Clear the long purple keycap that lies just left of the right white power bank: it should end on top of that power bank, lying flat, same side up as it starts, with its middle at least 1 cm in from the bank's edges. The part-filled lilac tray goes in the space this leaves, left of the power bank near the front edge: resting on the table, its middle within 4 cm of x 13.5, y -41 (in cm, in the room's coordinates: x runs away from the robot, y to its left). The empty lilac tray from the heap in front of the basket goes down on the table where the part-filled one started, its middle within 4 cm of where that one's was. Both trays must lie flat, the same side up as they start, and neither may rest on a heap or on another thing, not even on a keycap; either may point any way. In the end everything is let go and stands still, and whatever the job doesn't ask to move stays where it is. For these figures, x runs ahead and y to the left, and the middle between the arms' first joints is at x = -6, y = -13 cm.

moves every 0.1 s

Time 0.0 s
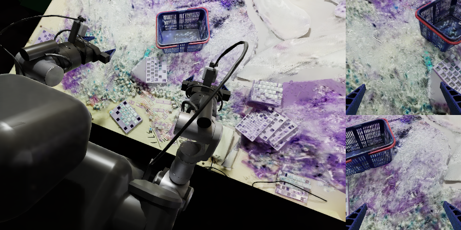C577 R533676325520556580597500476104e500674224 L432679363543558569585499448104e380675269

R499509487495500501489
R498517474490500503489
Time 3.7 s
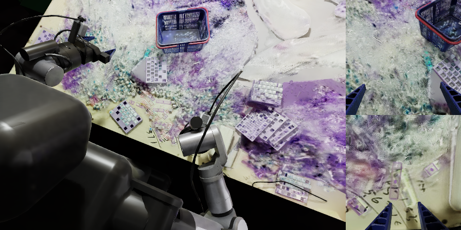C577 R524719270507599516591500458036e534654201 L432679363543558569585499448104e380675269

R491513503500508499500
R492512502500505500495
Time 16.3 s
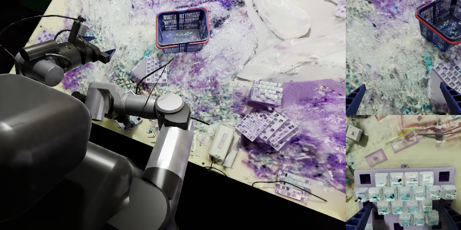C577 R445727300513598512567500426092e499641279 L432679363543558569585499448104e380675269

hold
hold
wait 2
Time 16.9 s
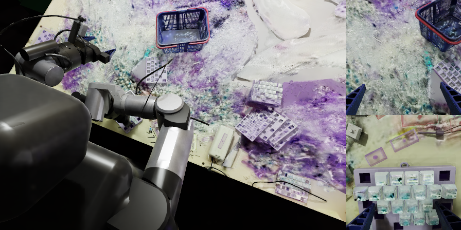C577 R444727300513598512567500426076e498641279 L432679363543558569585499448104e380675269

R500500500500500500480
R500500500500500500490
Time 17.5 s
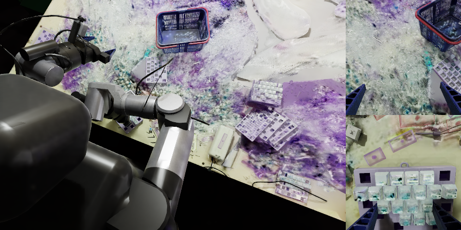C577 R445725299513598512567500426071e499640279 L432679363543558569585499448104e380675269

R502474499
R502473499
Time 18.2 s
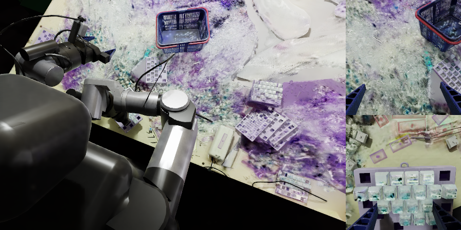C577 R447717299513598512568500427071e503637280 L432679363543558569585499448104e380675269

R526499485500495500490
R531500481500494500490
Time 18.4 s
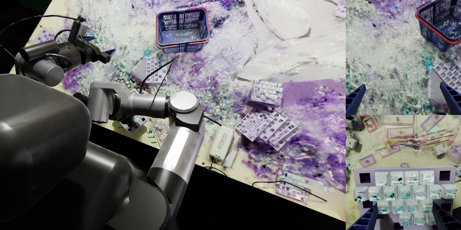C577 R453717296513598513570500429071e509636279 L432679363543558569585499448104e380675269

R529500480500493501490
R529500480499493501490
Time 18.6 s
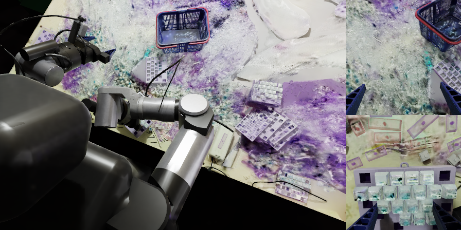C577 R459717292512598513574500432071e516636276 L432679363543558569585499448104e380675269

R529500480499493500490
R529500480500493500490
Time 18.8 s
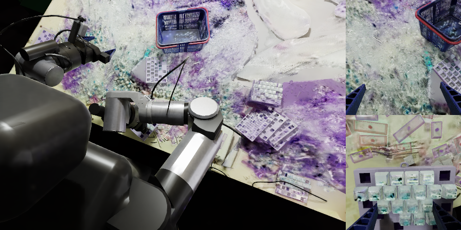C577 R465717289511598514577500436071e522634274 L432679363543558569585499448104e380675269

R530500479500493500490
R530500480500494500490
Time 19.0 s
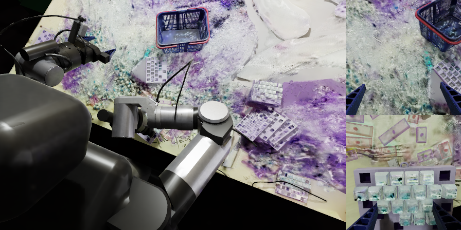C577 R472717285511598514580500439071e528633270 L432679363543558569585499448104e380675269

R529500480500494500490
R530500479499493501490
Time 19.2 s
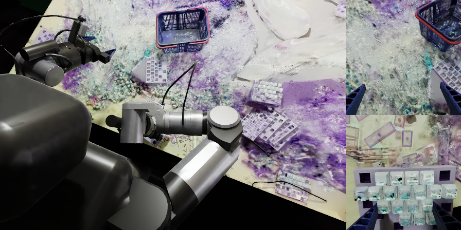C577 R478717281510598515582500443071e534631266 L432679363543558569585499448104e380675269

R529500479499493501490
R530500480500494500490
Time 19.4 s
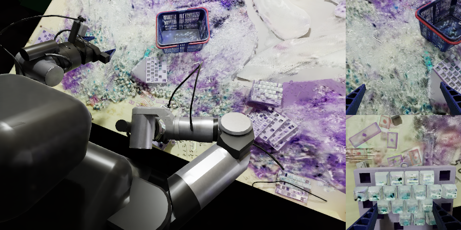C577 R484717278509598515585500447071e540628261 L432679363543558569585499448104e380675269

R529500479500494500490
R529500480499494500490e525490466
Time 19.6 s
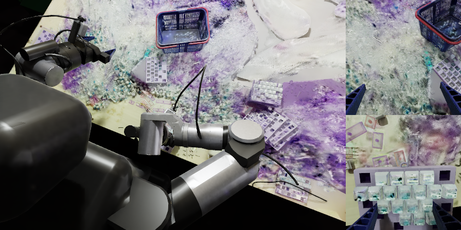C577 R491717274509598516587500451071e546625255 L432679363543558569585499448104e380675269

R529500480499494500490e524489463
R529499480500494501490
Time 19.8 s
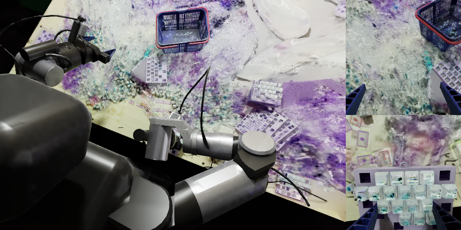C577 R497717271508598516589500455071e550623248 L432679363543558569585499448104e380675269

R529499479500494501490
R529500479499494500490
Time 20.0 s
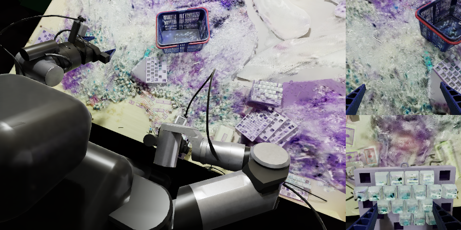C577 R503717267507598516591500459071e554618240 L432679363543558569585499448104e380675269

R530500479499494500490
R529500480499495500490
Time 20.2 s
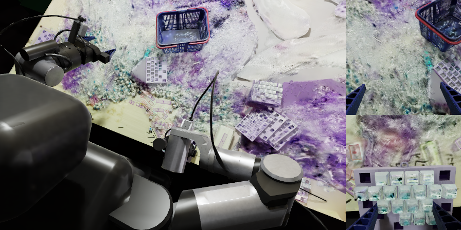C577 R509717263506598516593500464071e557613233 L432679363543558569585499448104e380675269

R527501481499495500490
R522502485500495500490e504485470
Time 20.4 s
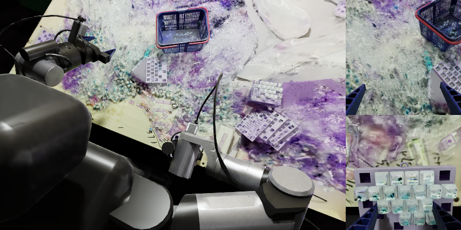C577 R515717260506598516595500468071e558609227 L432679363543558569585499448104e380675269

R519503487500496500490e502489474
R515502490
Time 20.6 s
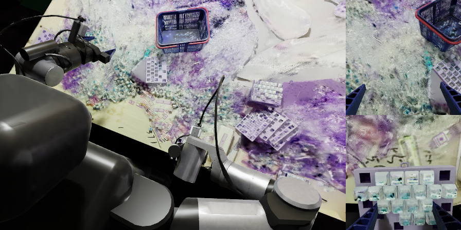C577 R518718257505598516595500470071e559607223 L432679363543558569585499448104e380675269

R509501495500499500490
R504505497
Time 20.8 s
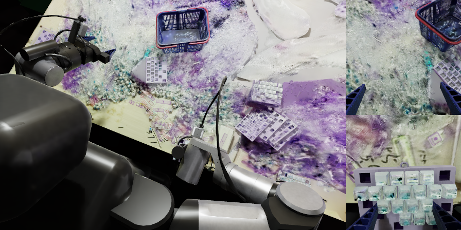C577 R520718257505598517596500471071e559606221 L432679363543558569585499448104e380675269

R502509498
R502509497
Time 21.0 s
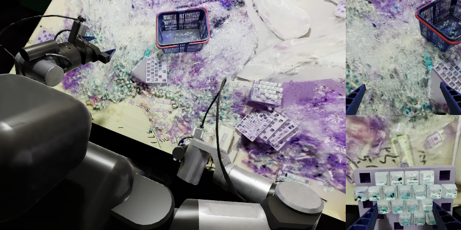C577 R520720257505598517596500471071e559607221 L432679363543558569585499448104e380675269

R501507498
R501507499
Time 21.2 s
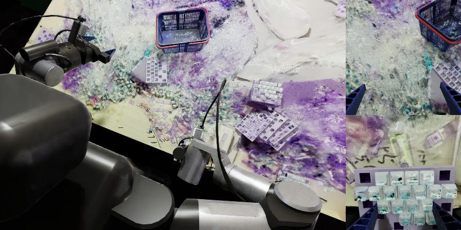C577 R520721256505598517596500471071e559608221 L432679363543558569585499448104e380675269

R501507499
R501506498
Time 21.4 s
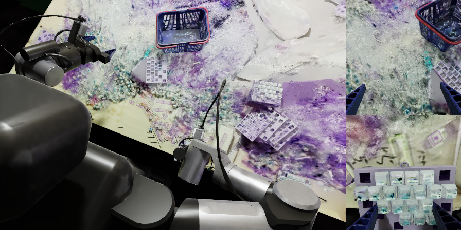C577 R521723256505598517596500471071e559609221 L432679363543558569585499448104e380675269

R501506498
R500504498
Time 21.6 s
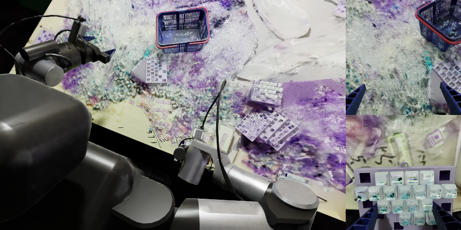C577 R521724256505598517596500471071e559609222 L432679363543558569585499448104e380675269

hold
hold
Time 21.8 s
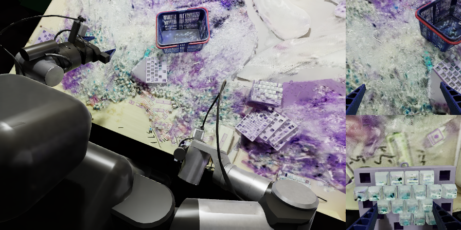C577 R521724256505598517596500471071e559610222 L432679363543558569585499448104e380675269

hold
R499503500
R499505500
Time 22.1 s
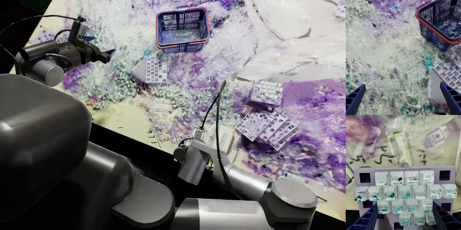C577 R521724256505598517596500471071e559610222 L432679363543558569585499448104e380675269

R500506500
R501506499
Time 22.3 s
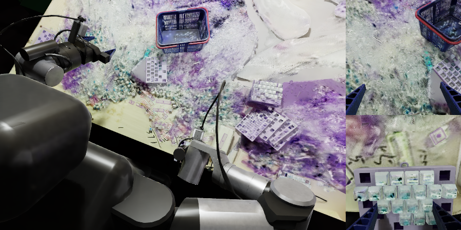C577 R521726256505598517596500471071e559611222 L432679363543558569585499448104e380675269

R501504499
R500503499
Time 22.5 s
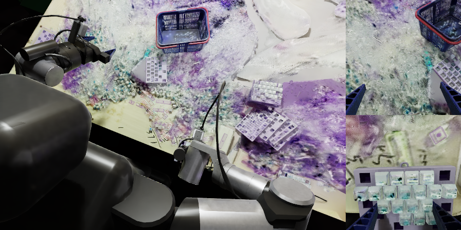C577 R521726256505598517596500471071e558611222 L432679363543558569585499448104e380675269

R500504500
R500503500500500500516
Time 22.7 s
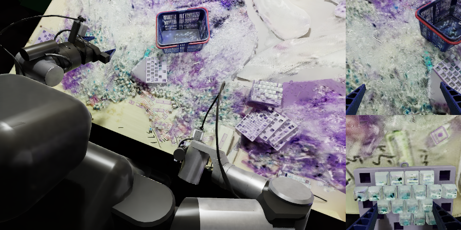C577 R521727256505598517596500471073e558612222 L432679363543558569585499448104e380675269

R500501500500500500516
R500500500500500500512
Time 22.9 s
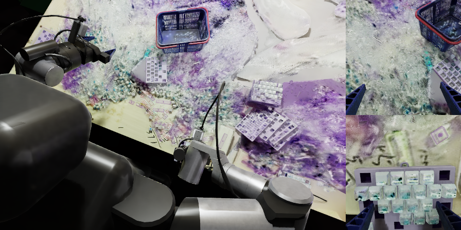C577 R521727256505598517596500471085e558612222 L432679363543558569585499448104e380675269

hold
hold
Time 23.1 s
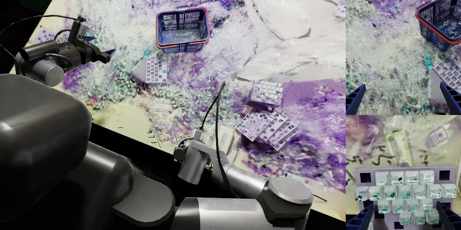C577 R521727256505598517596500471085e558612222 L432679363543558569585499448104e379675269

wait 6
R500487500 L507504499498506505500
R500475500 L513509498495512509500
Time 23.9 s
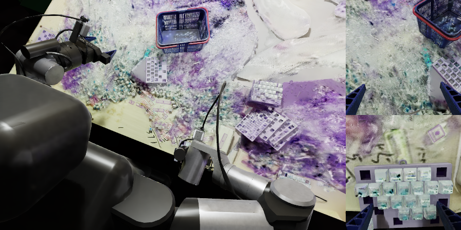C577 R521724255505599516596500470085e559610221 L433681363544561565582501443104e378674273

R502467507 L517509498494515510494e481488541
R504465511 L516510498495514511494e480485542
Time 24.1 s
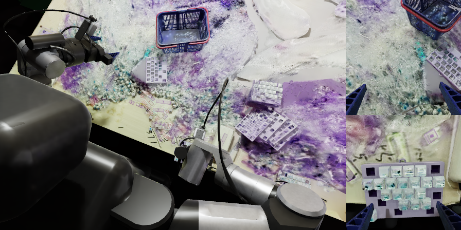C577 R522718256505599515596500470085e559605220 L437683362546567558576504435100e375672280

R504477510 L509506500497509507500
R505478511 L510506499497508506500
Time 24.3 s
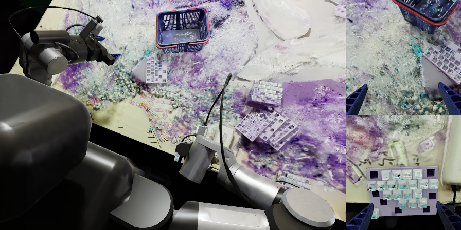C577 R523713258505599516596500471085e559601219 L439684362547571553571506430099e374669286

R507472512 L510508498496511508500
R507475514 L510506498497509507500e496488524
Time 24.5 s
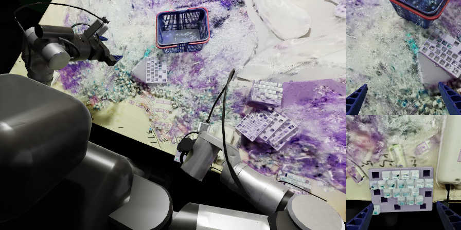C577 R524708260505599516596500471085e558597217 L441685362546574548565508425098e374667291

R503489508 L511507499496509508493e497485526
R500497502 L515511498495513510493
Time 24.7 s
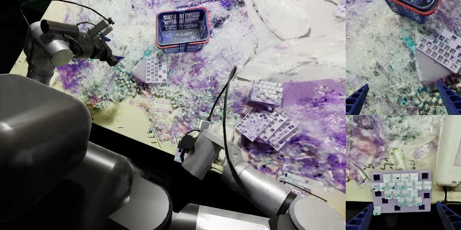C577 R524706261505599516596500471086e558596217 L443687361545579542559509420094e374665296

L518512498495515511492
L517513498494515511500
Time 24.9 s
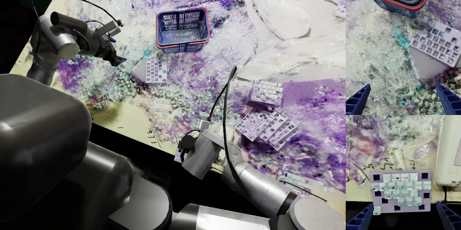C577 R525706261505599516596500471086e558596217 L447690360543584534549510413090e376661302

L520515497494514511493e513478530
L521517498494514511494e515477529
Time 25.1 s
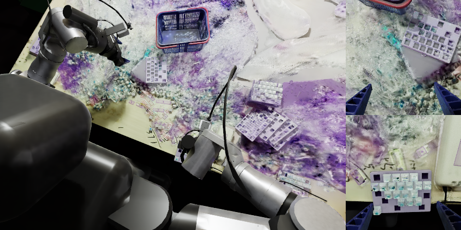C577 R524706261505599516596500471086e558596217 L451693360540588526539509408085e380657307

L524520497495513510486
L527522497496511508488
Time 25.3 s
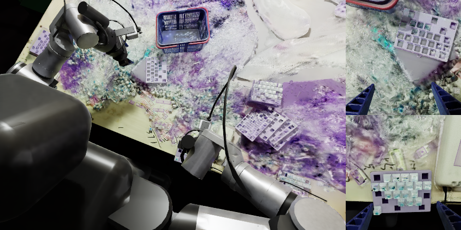C577 R524706261505599516596500471086e558596217 L456697359536591519530508405077e385654311

L525521496497509507493
L524521497497508507488e526485512
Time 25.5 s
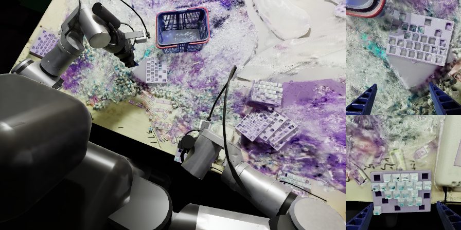C577 R524706261505599517596500471086e558596217 L461701358533593515523508403071e390652313

L526522497496509507489e530483511
L525522497496509507493
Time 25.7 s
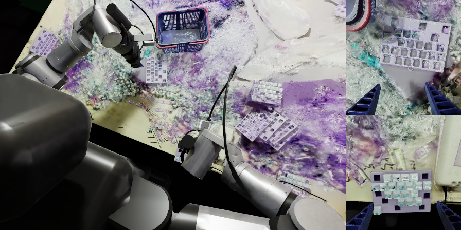C577 R524706261505598517596500471086e558596217 L466706358529595511516506402063e396649315

L516515497498505505500
L512512498498504504488
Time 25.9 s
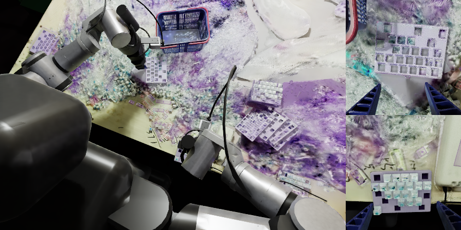C577 R524706261505598517596500471086e558596217 L470709357526596508513505401060e401647315

L512512499498504504489
L513511498498504503493
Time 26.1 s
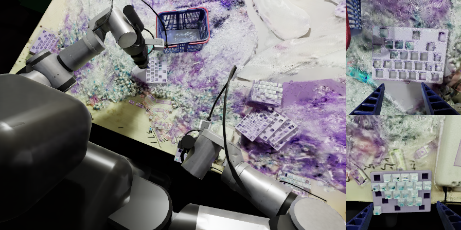C577 R524706261505598517596500471086e558596217 L472711357524597506510504401052e406645316

L510509498499503503500
L508507499499502502500
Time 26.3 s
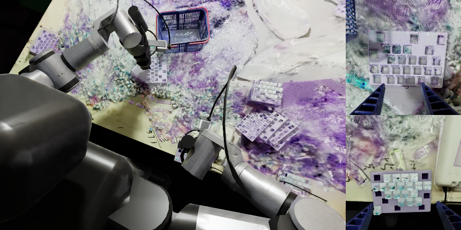C577 R524706261505598517596500471086e558596217 L474713357523597505508503400051e409643315

L507505499499502502500e510489503
L505505500499502502500e508489504
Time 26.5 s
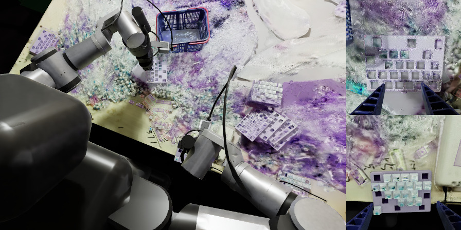C577 R524706261505598517596500471086e558596217 L476714356522598503506502400051e411642316

L503504502
L503504500500501501500
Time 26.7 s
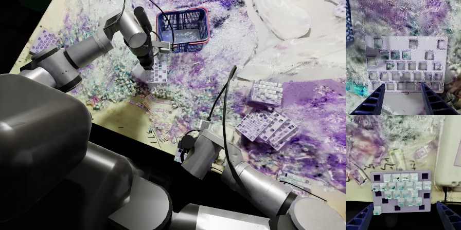C577 R524706261505598517596500471086e558596217 L476714357521598503505502400051e413640316

L505504498500502501500
L505504499499502501500
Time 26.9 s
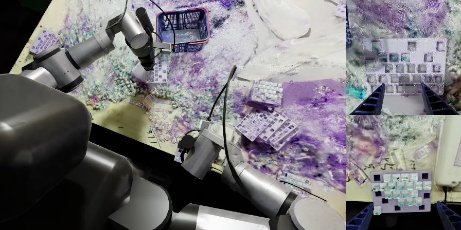C577 R524706261505598517596500471086e558596217 L477715356520598503504502400051e414639316

L503502500
hold
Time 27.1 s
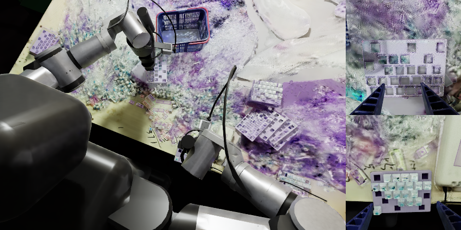C577 R524706261505598517596500471086e558596217 L477716356520598502503501400051e416638316

hold
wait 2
L503508498501501499500
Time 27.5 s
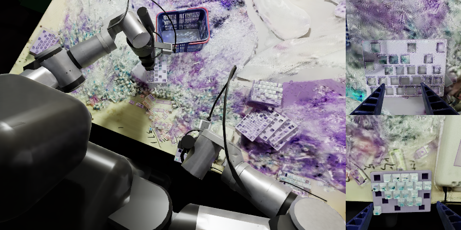C577 R524706261505598517596500471086e558596217 L478716356520598502503502400051e416639315

L504514497502501498500
L501514497
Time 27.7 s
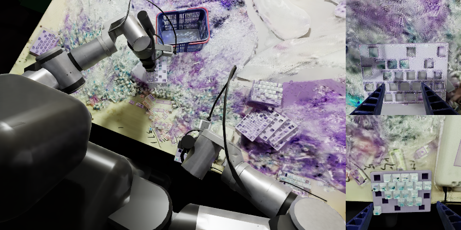C577 R524706261505598517596500471086e558596217 L479719356522598503502503400051e415640315

L501511498501500499500
L501511499
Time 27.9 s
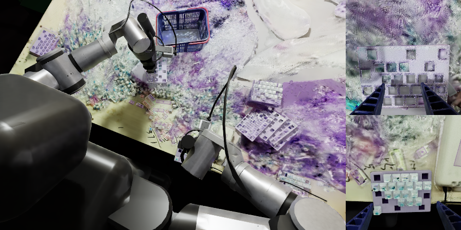C577 R524706261505598517596500471086e558596217 L479720356523597504503504400051e415641314

L500510498
L500508499
